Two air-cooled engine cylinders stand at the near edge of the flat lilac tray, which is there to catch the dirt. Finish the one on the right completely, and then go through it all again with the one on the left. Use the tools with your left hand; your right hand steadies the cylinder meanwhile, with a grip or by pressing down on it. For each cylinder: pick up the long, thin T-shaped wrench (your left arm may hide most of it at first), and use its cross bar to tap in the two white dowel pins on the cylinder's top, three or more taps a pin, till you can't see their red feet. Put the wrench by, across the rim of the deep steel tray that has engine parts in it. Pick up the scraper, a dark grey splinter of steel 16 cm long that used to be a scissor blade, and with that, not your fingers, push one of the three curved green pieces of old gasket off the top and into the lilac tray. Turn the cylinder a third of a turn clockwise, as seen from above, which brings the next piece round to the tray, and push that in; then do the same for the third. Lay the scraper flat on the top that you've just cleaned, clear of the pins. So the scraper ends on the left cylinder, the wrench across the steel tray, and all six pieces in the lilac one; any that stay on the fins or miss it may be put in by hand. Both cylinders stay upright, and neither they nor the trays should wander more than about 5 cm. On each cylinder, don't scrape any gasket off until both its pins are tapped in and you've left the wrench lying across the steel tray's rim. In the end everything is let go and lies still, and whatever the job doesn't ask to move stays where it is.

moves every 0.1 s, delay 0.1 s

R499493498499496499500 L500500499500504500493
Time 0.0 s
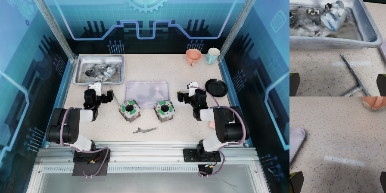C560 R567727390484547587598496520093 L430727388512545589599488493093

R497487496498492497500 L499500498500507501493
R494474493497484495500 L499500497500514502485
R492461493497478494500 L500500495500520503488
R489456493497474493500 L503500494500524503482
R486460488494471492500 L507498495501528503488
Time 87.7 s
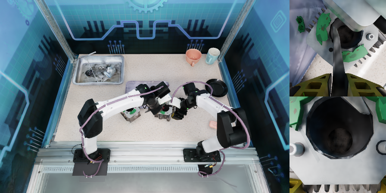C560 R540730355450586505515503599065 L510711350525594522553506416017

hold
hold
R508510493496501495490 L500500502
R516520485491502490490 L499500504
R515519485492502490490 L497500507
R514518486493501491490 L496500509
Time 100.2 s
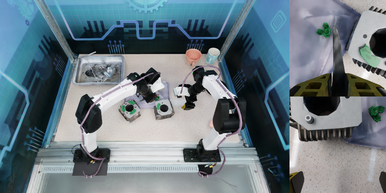C560 R550717367453588494482497598092 L503708366529593523554504416017

R485510479492495504500
R485511480492496503500
R486512482493497503500
R486513483493498503500
R487514482492499503500
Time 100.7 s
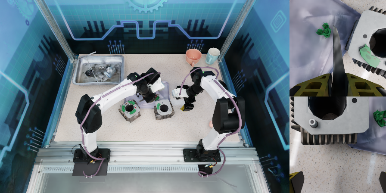C560 R548719365454588492477497597092 L503708366529593523554504416017

R487513483492499503500
R488511484492500503500
R490509484492500503500
R491508484492500503500
R492507483492500503500
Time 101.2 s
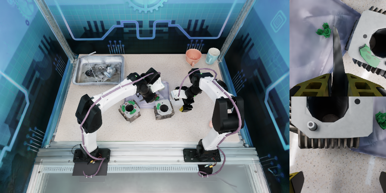C560 R547721365454588492477496597092 L503708366529593523554504416017

R491507483491500503500
R491507483491500503500
R493505485492500503500
R496503488494501502500
R498501492496501501500
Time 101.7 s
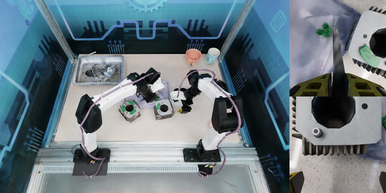C560 R545723363451586488476500597092 L503708366529593523554504416017

R500499494
R500499496
R501499496
R501499497
R501499498
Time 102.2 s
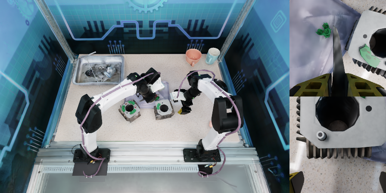C560 R544723361451586486477503597092 L503708366529593523554504416017

hold
hold
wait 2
R499501501
R497502502
R494505502
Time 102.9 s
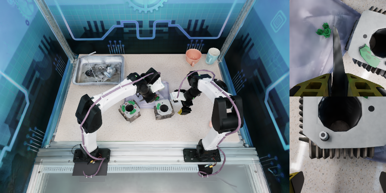C560 R544723361451586485477503597092 L503708366529593523554504416017

R492507502
R493509503
R493510505
R494511508503500500500
R493512509504500500500
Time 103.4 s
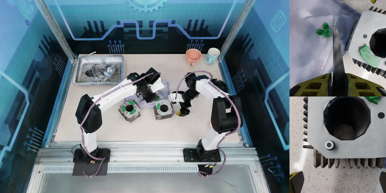C560 R542725358451586483476506597092 L503708366529593523554504416017

R493512510504500500500
R492513509504500500500
R492511508504500501500
R492512506503499501500
R493512506
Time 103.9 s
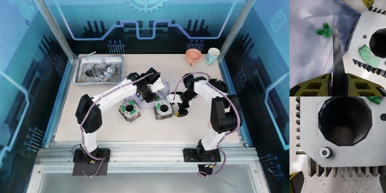C560 R540727359452586484476505597092 L503708366529593523554504416017

R495510506
R495509506
R495508506
R496508506
R496507506
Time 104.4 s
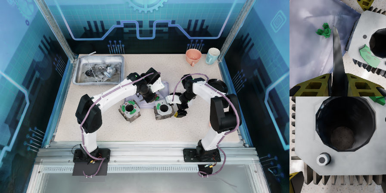C560 R539729359452586484476505597092 L503708366529593523554504416017

R497506507
R497505507
R498505507
R498505507
R498504506
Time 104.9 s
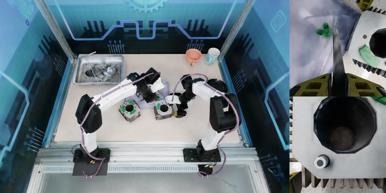C560 R539730359452586484476505597092 L503708366529593523554504416017

R498502505
R498500504
R499500502
hold
hold
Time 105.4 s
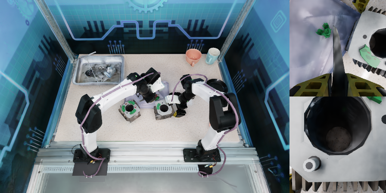C560 R538730360451586486476503597092 L503708366529593523554504416017

hold
hold
R500500499500500500460
R500500500500500500460
R500500500500500500467
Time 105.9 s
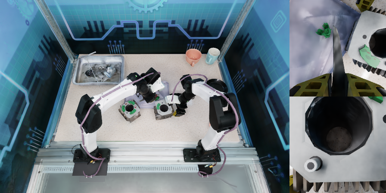C560 R538731360451586485476503597081 L503708366529593523554504416017

R500500500500500500466
R500500500500500500466
R498497502500501502490
R495494504501502503490
R494491504501505505490
R492488505501509506490
R491485505502514508490
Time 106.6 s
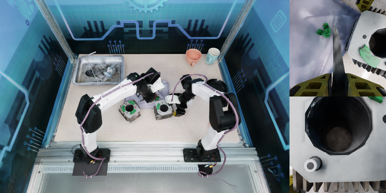C560 R538731360451586486478504598081 L503708366529593523554504416017

R489482506504519510490
R491481506505523509490
R492480507505525509490
R492479507505526508490
R492478507506526507490
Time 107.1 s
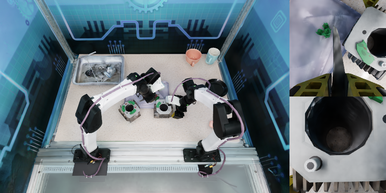C560 R538731358447585499504504600081 L503708366529593523554504416017

R492477508507527507490
R493476509507527507490
R493476509507528507490
R492475510508528507490
R492474511509527507490
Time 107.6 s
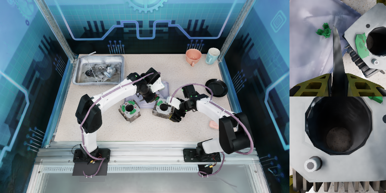C560 R538731354449585515534504594081 L503708366529593523554504416017

R492473512509526507490
R492472514510523508490
R492472516511520508490
R494477513510516506490 L502499494
R496482511508513504490 L503498487
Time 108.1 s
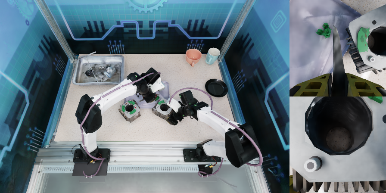C560 R538731350455585526555504583081 L503708366529593523554504416017

R499486508506510502490 L506496477
R501491504504507500490 L507495467
R508501494500506496490 L507496463
R514511484495505493490 L504500464499498502490
R517517478492504491490 L500504472498496503490
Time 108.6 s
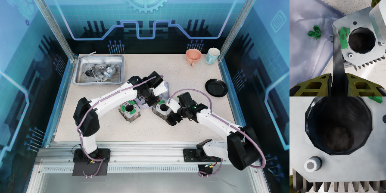C560 R538731350457586529560503580081 L507704357533591524552504415017

R512508487495504495490 L498506472498496504490
R509503493498503497490 L497506472498496504490
R506499497500503498490 L497506473498496504490
R506499497500503498490 L498509478499497503490
R506499496500503498490 L498513484499497503490
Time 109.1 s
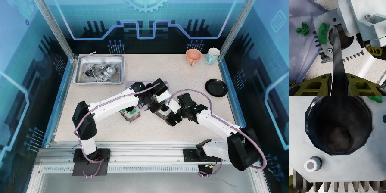C560 R538731350457585529560503580081 L510703348532592524553504416017

R506499496500503498490 L497515488499497503490
R506499497500503498490 L499514492500497502490
R506499497500502498490 L501514494
R506499497500502498490 L503514496
R506499497 L504512497
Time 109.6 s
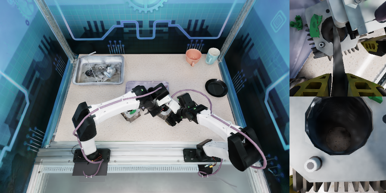C560 R538731349457585529561503579081 L509706345529593523555504416017

R506499497 L504512498
R505499499 L505514498
R503499500 L503514498
R502499501 L503513498
R502499502 L502513498
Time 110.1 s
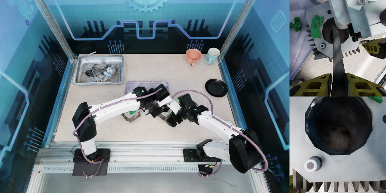C560 R539731348458586529561503579081 L510706344530592524555504417017

R502499502 L501513498
L501513498
L501513498
L501511498
L501508499
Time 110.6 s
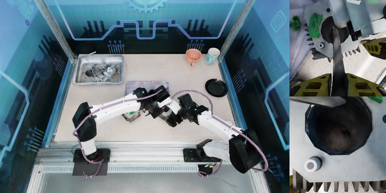C560 R539731348458586529561503579081 L510708344529592524555504417017

L501505500
L500504501
L500503500
L500503500
L500503500
L500503500
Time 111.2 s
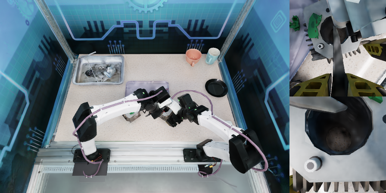C560 R539730348459586529561503579081 L511709344529592525556505417017

L500502500
hold
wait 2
L500502501499501501490
L500504502
L499506504499500502490
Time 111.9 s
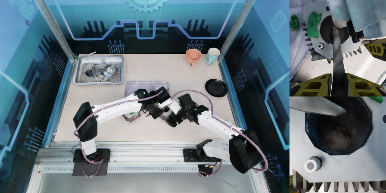C560 R539730348459586529561503579081 L511710344528593524556505417017

L499505506499500502490
L499503506
L499500508
L498496510
L498495512
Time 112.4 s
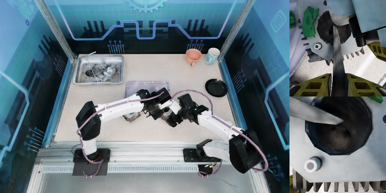C560 R539730348459586529561503579081 L511713344525594523556505417017

L498494512
L499494511
L501493508
L502492506
L503492505500502498490
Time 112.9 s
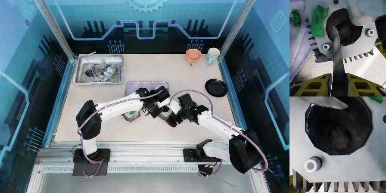C560 R539730348459586529561503579081 L509714347524594524557506418017

L503492505
L503492505
L501494503
L500497500
L499500498
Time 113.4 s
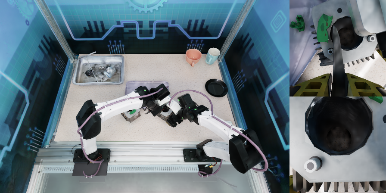C560 R539730348459586529561503579081 L510712349526593525556506418017

L499500497
L499500498
L499500498
hold
hold
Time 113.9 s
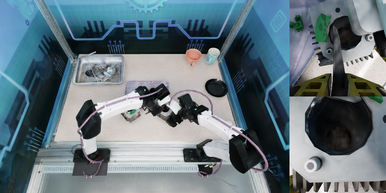C560 R539730348459586529561503579081 L510712348526593524555506417017

hold
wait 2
R505507493496501497490 L499499502
R510514485492501495490 L499499504
R514520480489501492490 L497499507
R519526473486502490490 L496500509
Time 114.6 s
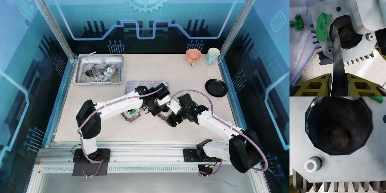C560 R539730348459587529561503579081 L509711349526593524556505417017

R518526473487501490490 L494501508
R519526473487501490490 L493502507
R519526474487502490490 L491502508
R519526474487502490490 L489503510502500500490
R519526474487502490490 L487505516504499498490
